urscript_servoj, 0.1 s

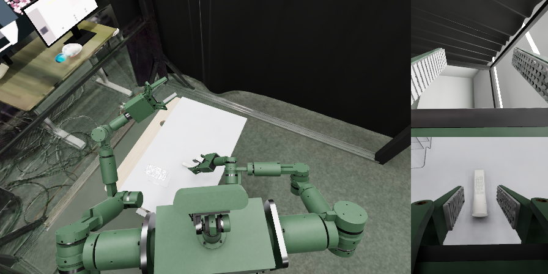R joints 151 -89 -3 79 41 -46 -148, 474 63 54, 34 54 -77, 85 -53 1, 46. L joints -124 -100 91 -98 -75 61 -56, 625 116 531, 43 -86 27, 13 36 92, 84. Camera -113 14 1265, 54 -3 -84, -8 -100 -2
servoj([2.6337, -1.5579, -0.0540, 1.3803, 0.7195, -0.8040, -2.5759]) # right
rq_move(117) # right
servoj([-2.1611, -1.7380, 1.5800, -1.7095, -1.3028, 1.0574, -0.9728]) # left
rq_move(5) # left

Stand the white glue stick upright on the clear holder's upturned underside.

servoj([2.6271, -1.5813, -0.0672, 1.3319, 0.7232, -0.7768, -2.5863]) # right
rq_move(118) # right
rq_move(1) # left
